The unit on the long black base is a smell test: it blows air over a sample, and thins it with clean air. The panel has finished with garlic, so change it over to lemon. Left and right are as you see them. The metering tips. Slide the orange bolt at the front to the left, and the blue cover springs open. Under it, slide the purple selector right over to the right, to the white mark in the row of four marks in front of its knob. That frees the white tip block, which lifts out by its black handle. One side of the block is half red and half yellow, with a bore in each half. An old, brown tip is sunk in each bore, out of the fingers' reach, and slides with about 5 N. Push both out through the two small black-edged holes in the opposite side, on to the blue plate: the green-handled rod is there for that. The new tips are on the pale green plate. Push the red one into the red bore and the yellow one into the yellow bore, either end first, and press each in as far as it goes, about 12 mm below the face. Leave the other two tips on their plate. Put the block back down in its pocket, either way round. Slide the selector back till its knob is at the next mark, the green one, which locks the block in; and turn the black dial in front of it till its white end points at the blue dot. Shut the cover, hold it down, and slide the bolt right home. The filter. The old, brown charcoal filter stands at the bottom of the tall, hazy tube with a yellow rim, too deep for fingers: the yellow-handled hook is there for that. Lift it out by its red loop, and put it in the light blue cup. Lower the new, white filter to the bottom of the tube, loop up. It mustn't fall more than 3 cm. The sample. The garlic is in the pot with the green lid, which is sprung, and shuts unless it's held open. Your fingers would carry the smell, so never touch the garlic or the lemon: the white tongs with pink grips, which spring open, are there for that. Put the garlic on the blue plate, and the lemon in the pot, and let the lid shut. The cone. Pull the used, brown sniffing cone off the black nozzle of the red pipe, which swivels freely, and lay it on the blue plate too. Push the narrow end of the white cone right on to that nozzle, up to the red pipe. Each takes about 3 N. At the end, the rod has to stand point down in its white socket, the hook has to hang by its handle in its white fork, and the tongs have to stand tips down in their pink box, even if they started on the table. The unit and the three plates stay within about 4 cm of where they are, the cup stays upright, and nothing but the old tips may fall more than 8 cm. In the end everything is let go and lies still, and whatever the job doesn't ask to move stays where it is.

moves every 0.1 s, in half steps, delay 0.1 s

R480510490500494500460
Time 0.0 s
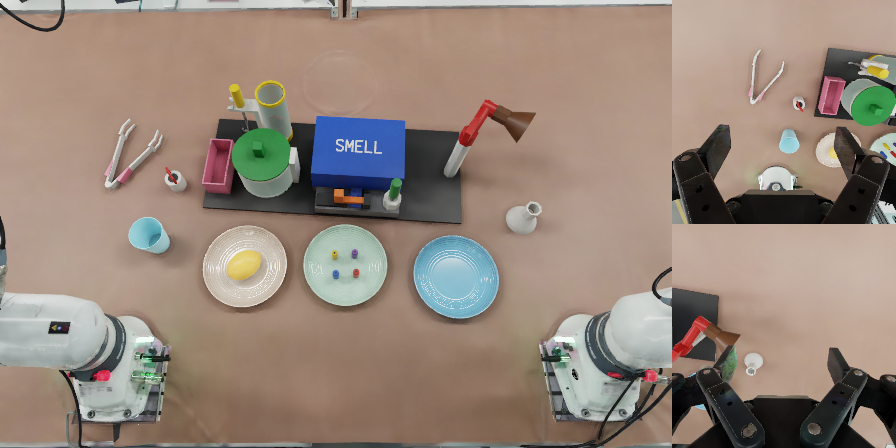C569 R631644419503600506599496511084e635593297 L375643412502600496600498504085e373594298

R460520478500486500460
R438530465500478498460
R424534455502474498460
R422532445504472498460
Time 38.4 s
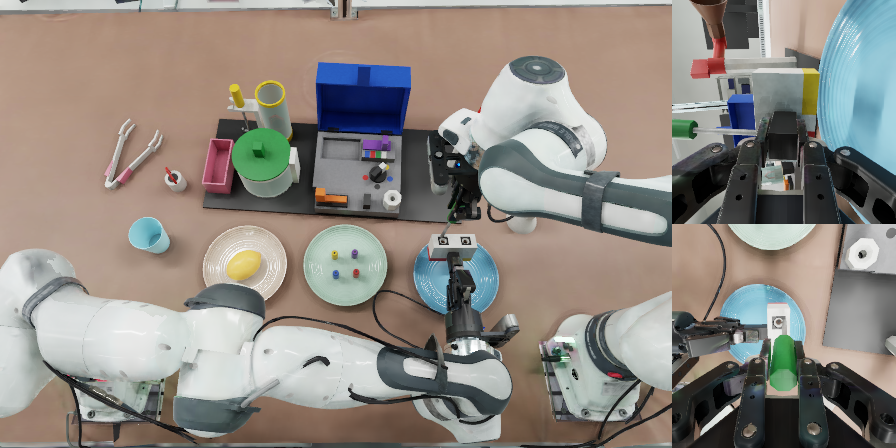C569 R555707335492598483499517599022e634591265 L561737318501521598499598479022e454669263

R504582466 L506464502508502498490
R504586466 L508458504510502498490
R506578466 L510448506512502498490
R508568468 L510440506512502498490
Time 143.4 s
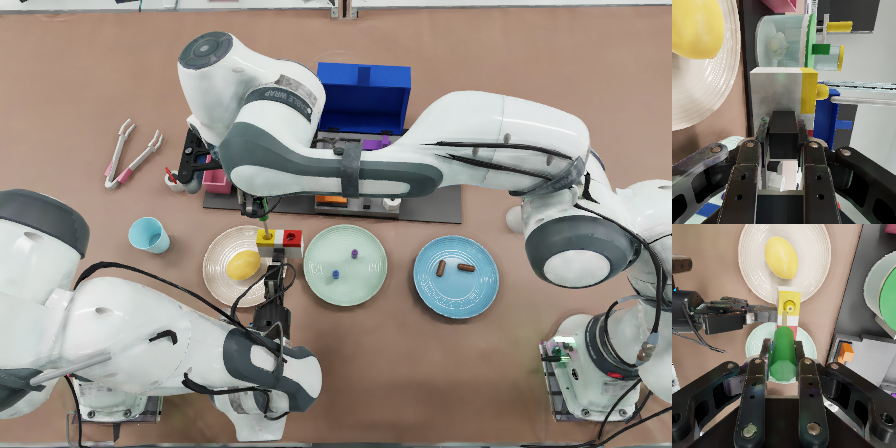C569 R461692332504599484496516599022e572634308 L465728318501526597500403526022e416602272

R494494510504506500490
R494494508
R494496504
hold
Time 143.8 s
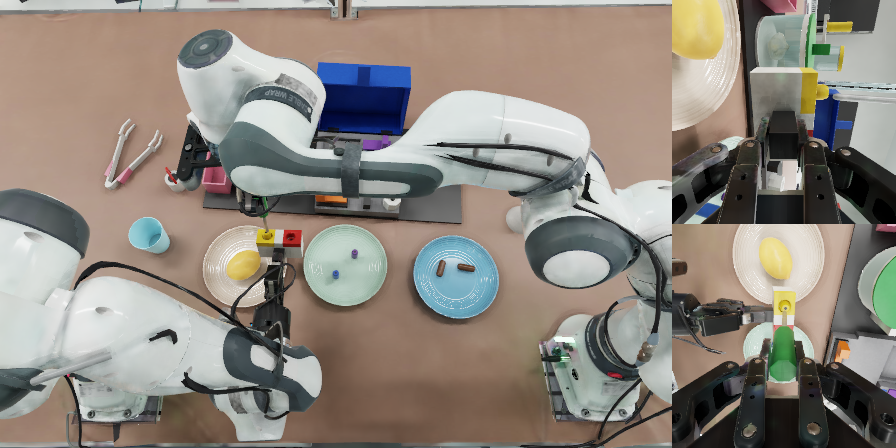C569 R461691333503599486498514599022e572634308 L465728318501526597500403526022e416602272

hold
hold
hold
hold
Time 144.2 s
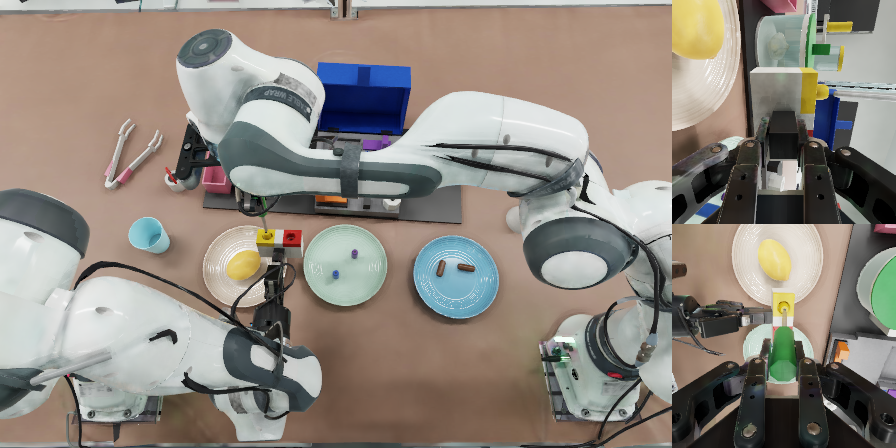C569 R461691333503599486499514599022e572634307 L465728318501526597500403526022e416602272

hold
hold
hold
hold
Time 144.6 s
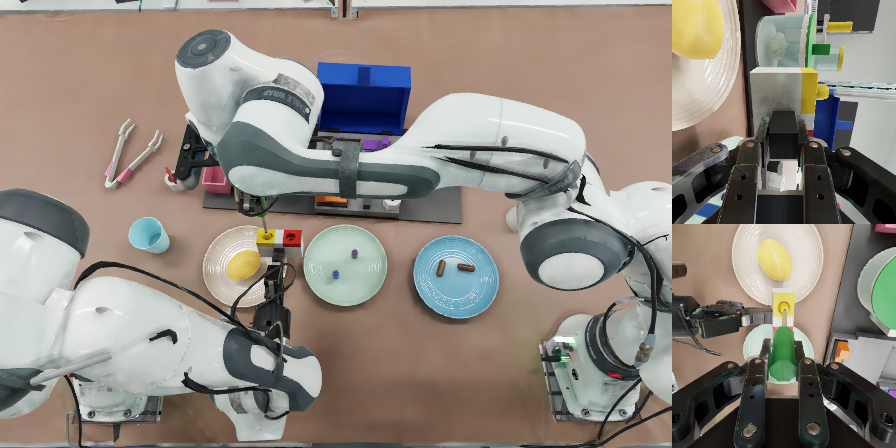C569 R460691333503599486499514599022e571635307 L465728318501526597500403526022e416602272

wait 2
R502504498
R502508498
R502514496
R502518494
R502522494
R500524494
R500524494
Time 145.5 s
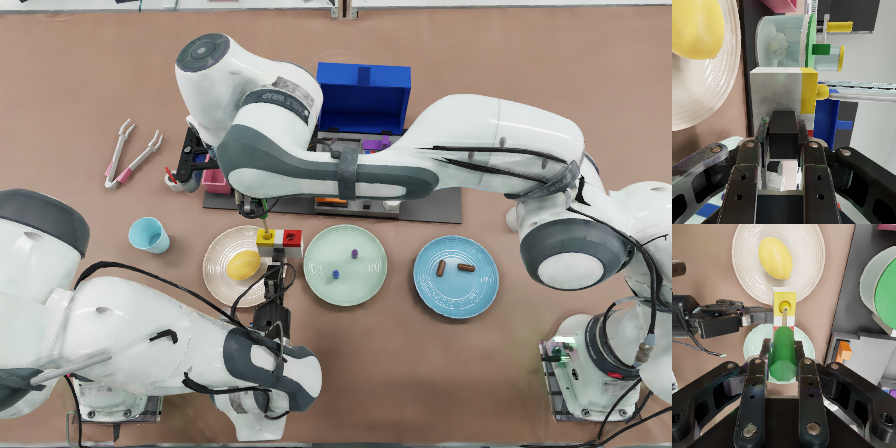C569 R461693333504599486499514599022e571635307 L465728318501527596500404527022e416603272

R502526494
R504532492 L502494502
R506538490 L504490502
R510540488 L504490502
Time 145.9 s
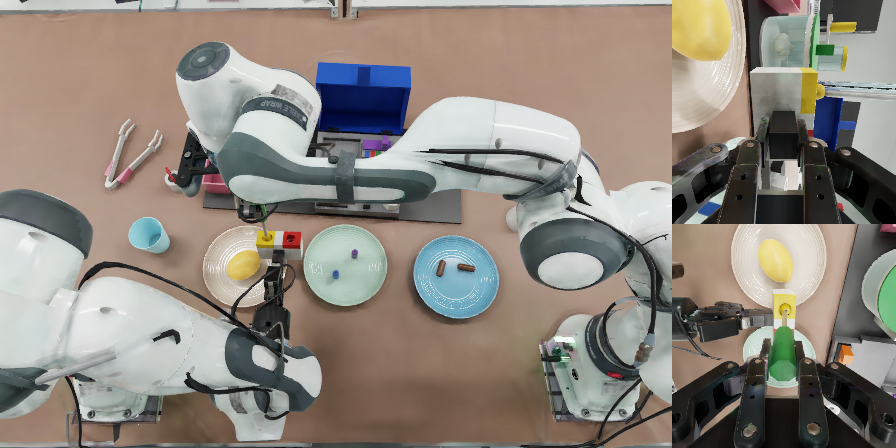C569 R460697332503599486499514599022e571635308 L464729318501527596500404527022e417603273

R512540488 L504490502
R514526490 L504490502
R516522490 L504490502
R516518490 L504486504
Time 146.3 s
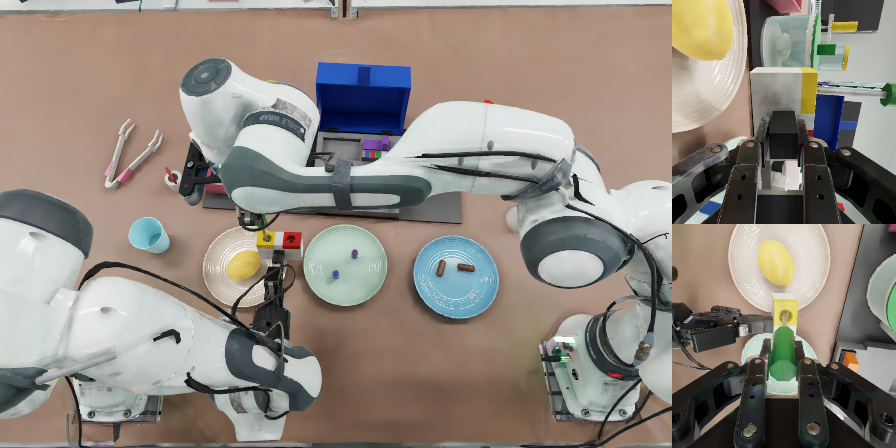C569 R459701331503599486499514599022e572635308 L464730318501528596500404528022e417603273

R518522488 L504486504
R516524490 L504486504
R516528488 L504486504
R518534486 L504484504
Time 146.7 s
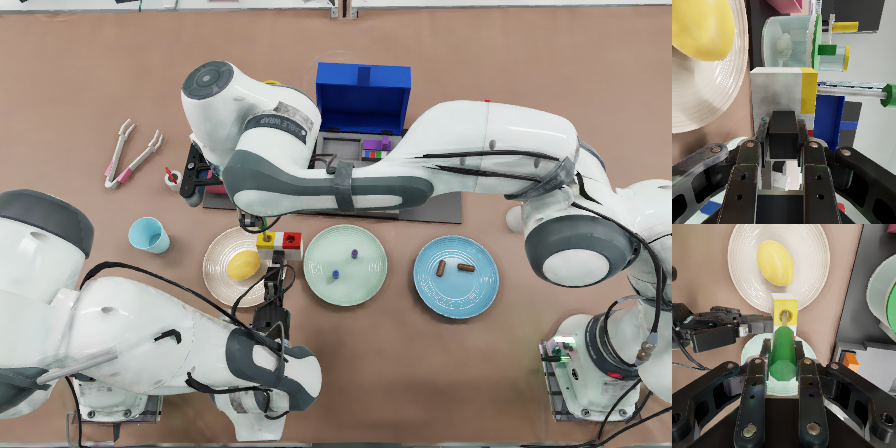C569 R459702331503599487499513599022e573633308 L464730317501528596500404528022e417603273

R518538486 L504482506
R518538486 L504482506
R518536486 L506478506
R518532486 L506476506506500500490
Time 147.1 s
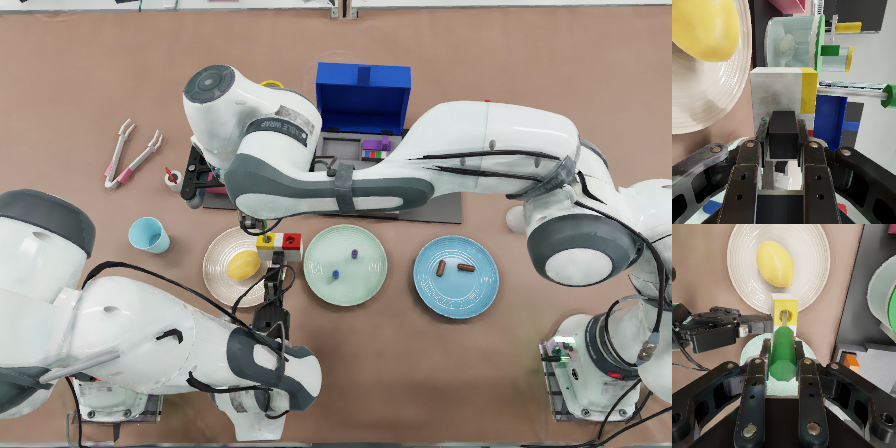C569 R459703330502599487498513599022e573633308 L464731317501529596500404529022e417603273

R518530488 L506474506506500500490
R518530488 L506474506506500500490
R518530488 L506474506506500500490
R518530488 L506474506506500500490
R518530488 L506474506506500500490
R518530488 L506474506506500500490
R518502496 L506474506506500500490
R516474504 L506476506506500500490
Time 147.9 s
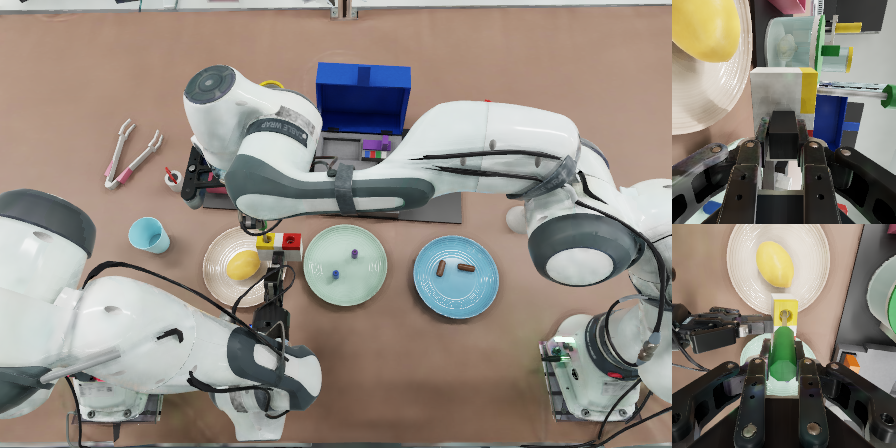C569 R459702331502599487499513599022e573632308 L464731318500528596500404528022e417603273

R516450510 L506480504
R514432516 L504490498
R510436514 L500504492
R500432516 L494524486490502504490
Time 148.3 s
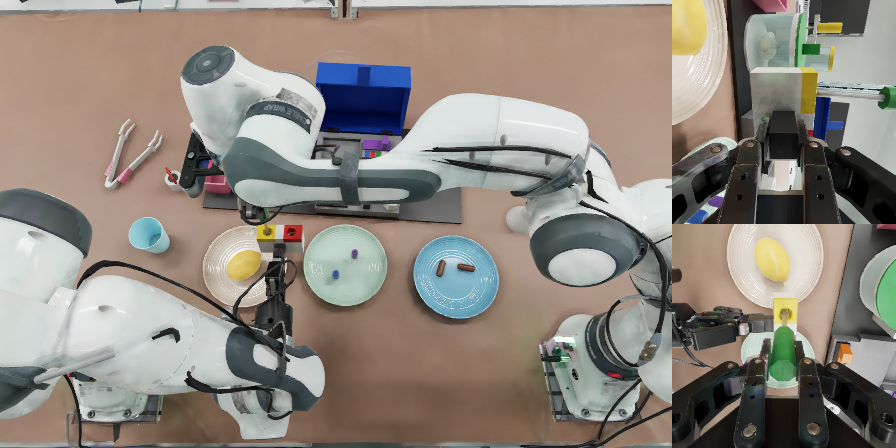C569 R462693333504599487500513599022e572633307 L466723320500521598498402521022e416603273

R492432518 L492538482488502504490
R488456516498494502490 L490544482488502504490
R484480512498494504490 L488546480488502504490
R492504512500494504490 L488546480486502504490
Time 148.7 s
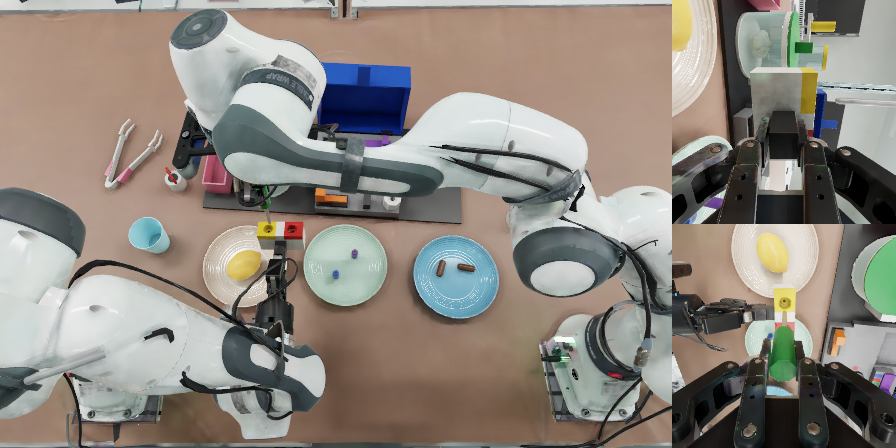C569 R462683335505599487501513599022e569638306 L466722321500520598498402520022e415602272

R508514514500494504490 L488548480486502504490
R534516520502494502490e578394533 L488548480486502504490
R560514525504494502490e612352537 L488548480486502504490
R594514525504496500490e634328535 L488548480486502504490
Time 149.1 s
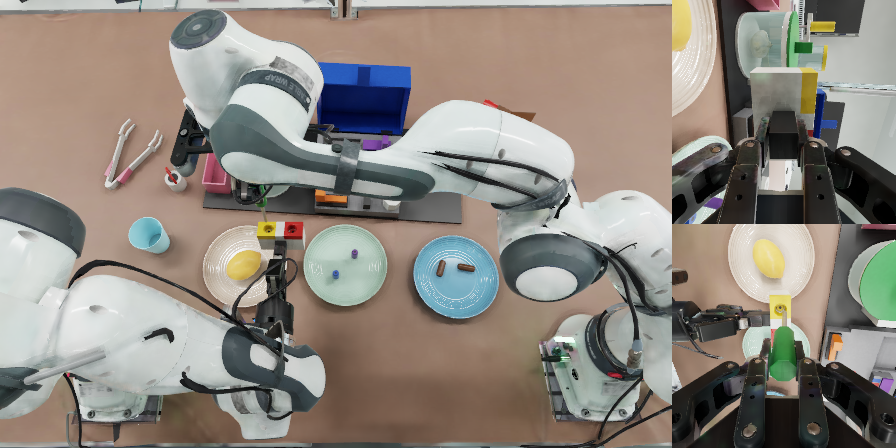C569 R461687338502599488502512599022e570638306 L466722321500520598498402520022e415602272

R622512521504496496490e644324523 L488548480486502504490
R640514513504496494490 L488546482486502504490
R642518505504496494490 L488514486490500504490
R636524503502496494490 L488478492494500504490
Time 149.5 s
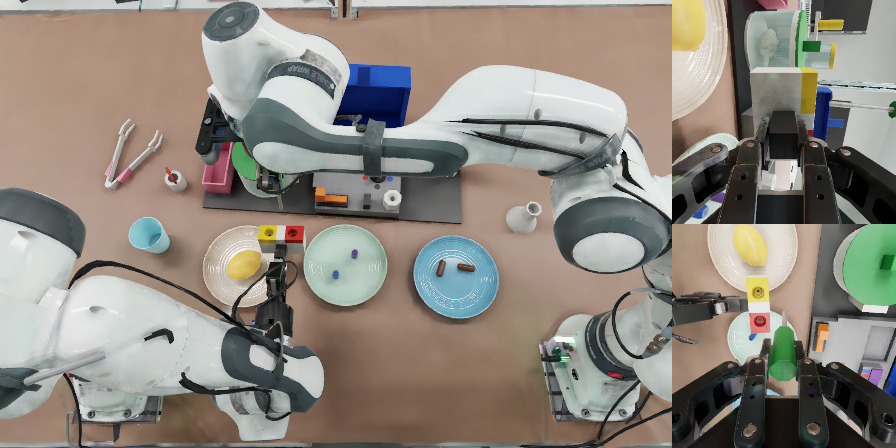C569 R474688345504600492503508600022e584621310 L466725319501524597499403524022e414601272

R630528503502498496490 L490474494494494480490
R624528505 L490476494494486458490
R622526507502498500490 L484486496495474416490
R622524507502500500490 L480498496493466386490
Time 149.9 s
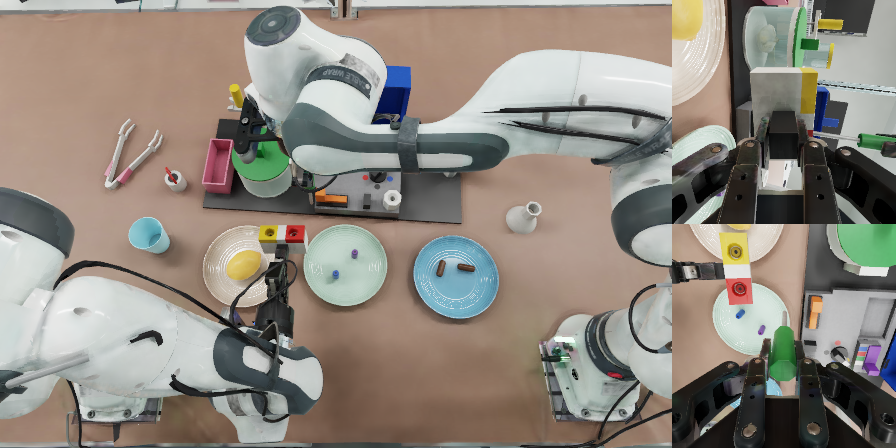C569 R488692349506600494504506600022e595611309 L467721319502524597475406523022e413600272

R620522507504500500490 L480506496493462364490
R620522507 L480508496493460356490
R620522509504500502490 L482508496493458354490
R620524511 L484508496491458352490
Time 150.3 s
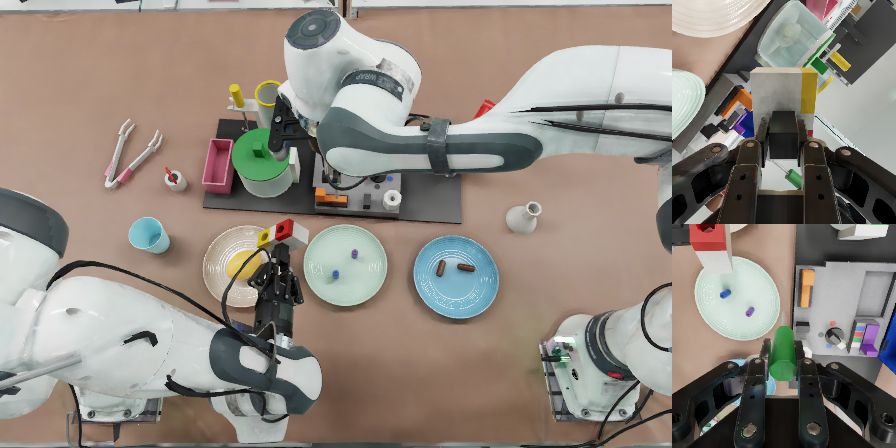C569 R500694352508600496505504600022e602605306 L467721319502523597422440516022e412600272

R620524513504500502490 L486508496491458352490
R620524513504502502490 L486508496491458352490
R620522513504502502490 L486506496493458352490
R616522511504502502490 L488504498493460356490
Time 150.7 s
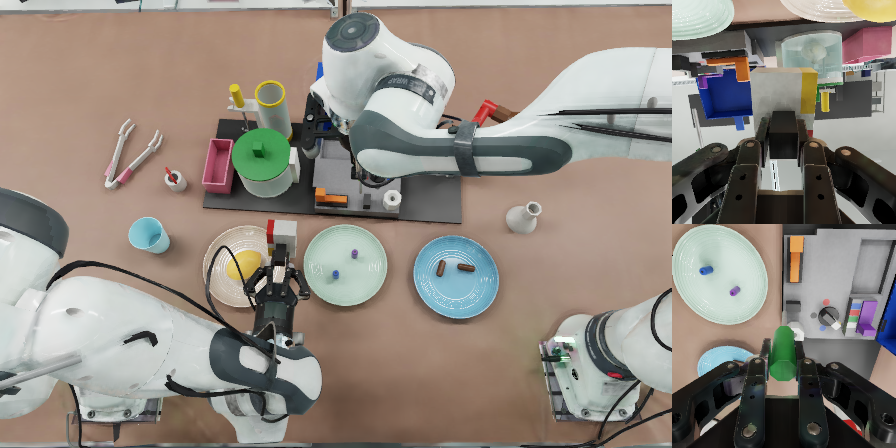C569 R514698356509600498506501600022e609600301 L466721318502524597402520497022e412600272

R594516503 L488504498493470394490
R580522499 L488504498493472406490
R568528497502500504490 L488504498493474414490
R562532497 L488504498493476416490
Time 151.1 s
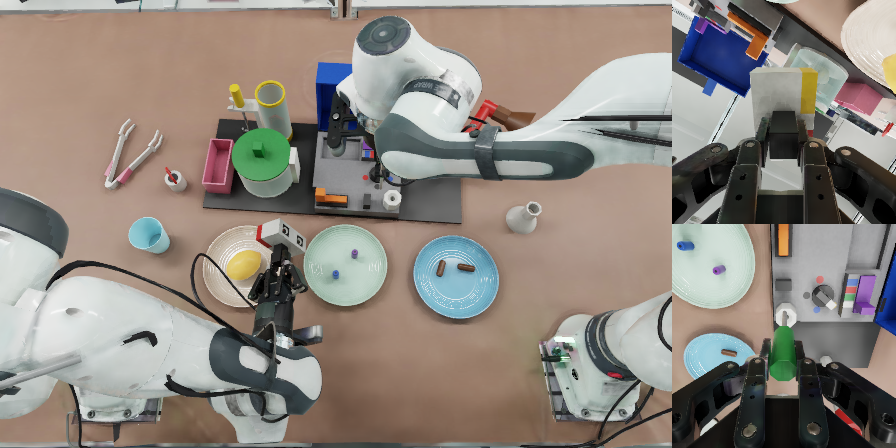C569 R522701358510599500507499600022e613597298 L466721318502524597421560487022e412600272

R556530496 L488504498493478430490
R548528496 L488504498493480436490
R540524494 L488504498493482442490
R534522492 L488504498494482446490
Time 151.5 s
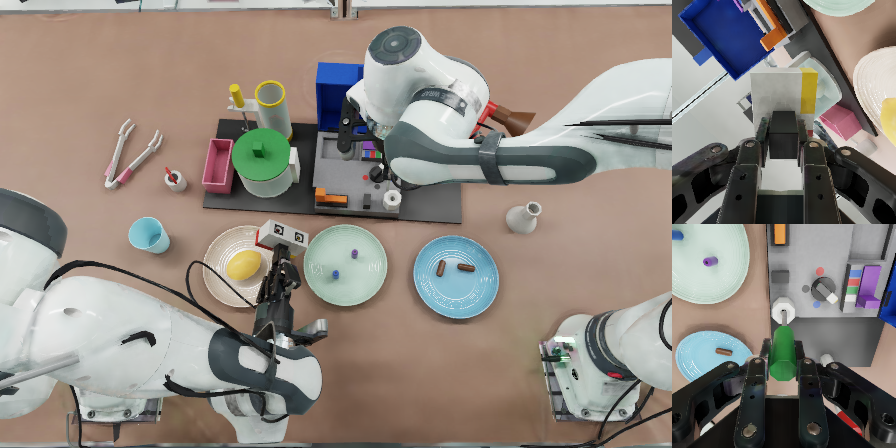C569 R526706359510599500507499600022e614597297 L467721318502524597449584480022e411600272

R532520492 L486504498494484450490
R530522494 L486504498494484452490
R530522496 L486504498494484452490
R530520496 L486504498494486458490
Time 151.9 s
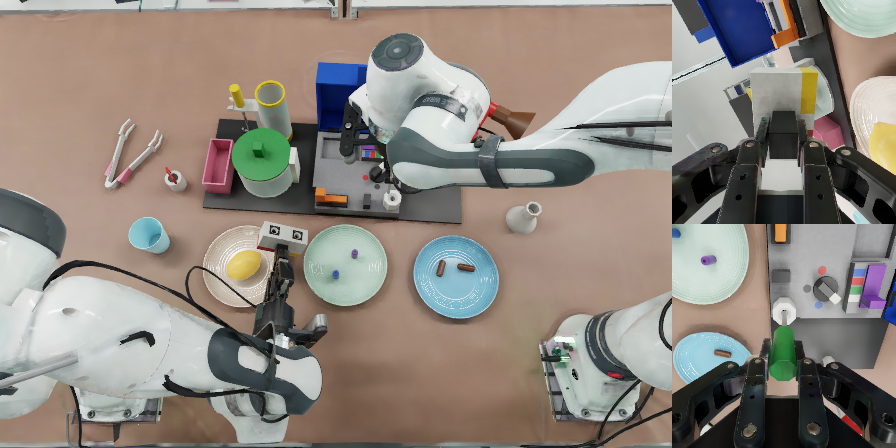C569 R526708358510600500507499600022e614597297 L467721318502524597468592478022e411600272

R528516496 L486504500494484450490
R526512498 L486504500495482440490
R526508498 L486504500494484452490
R526506498 L486504500494488468490
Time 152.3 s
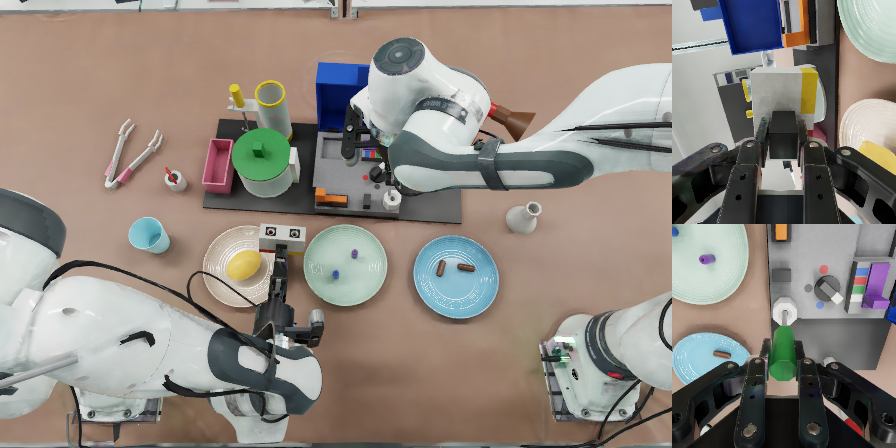C569 R527709358510600500507499600022e614597297 L467721318502524597494597476022e411600272

R526506498 L486504500494492484490
R524506498 L486504500494494490490
R524506498 L486504500494494492490
R524506498 L486504500494496492490
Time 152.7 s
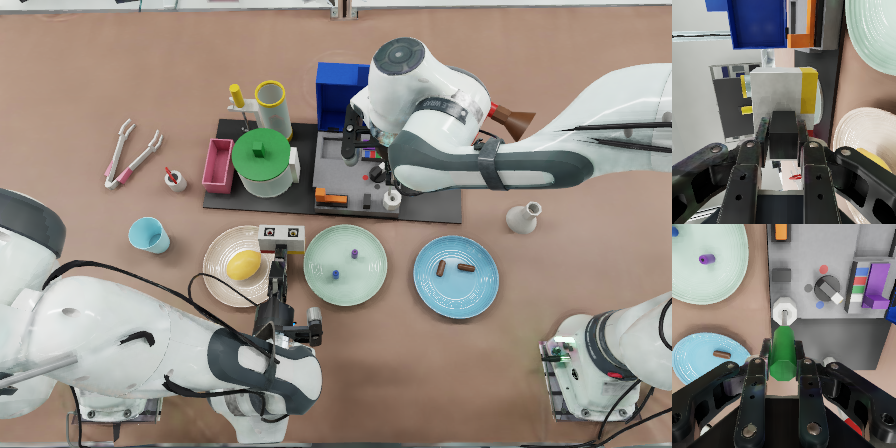C569 R527709358509600500507499600022e614597297 L467721318502524597497597476022e411600272

R524506498 L486504500494496492490
R524506498 L486504500494496492490
R526504496 L486504500494496494490
R522502492 L486506500494496494490
R516498490 L486506498494496494490
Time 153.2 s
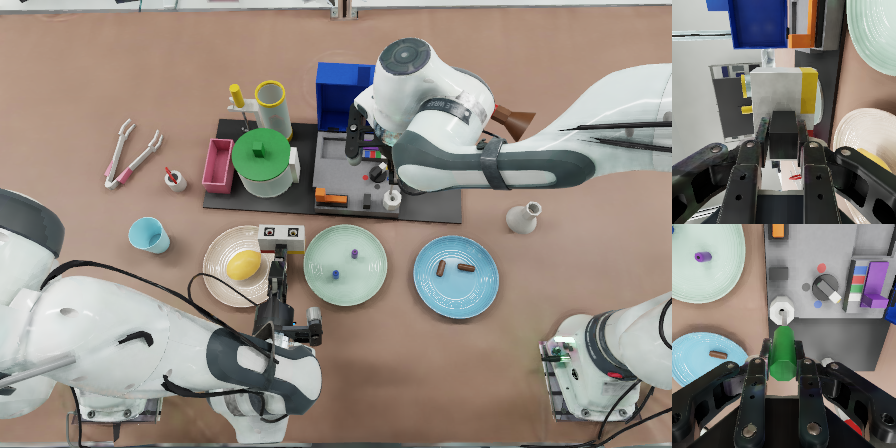C569 R529710359509600501507499600022e615597297 L467721318502524597497597476022e411600272

R508496490 L486506498494496494490
R504496490 L486506498494496494490
R502498490 L486506498494496494490
R502498490 L486506498494496494490
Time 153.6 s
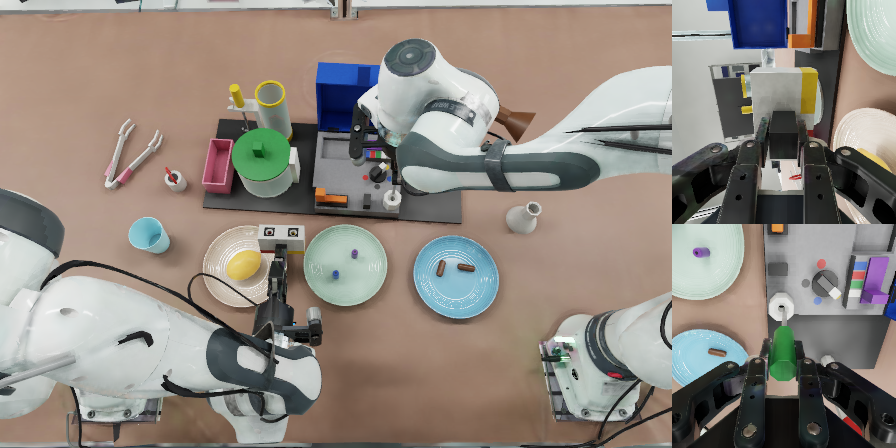C569 R530710359509600501506498600022e615596296 L467721318502524597497597476022e411599272

R502500490 L486504500496496494490
R502498490 L488500502498496496490
R502498490 L494500502
R502498490
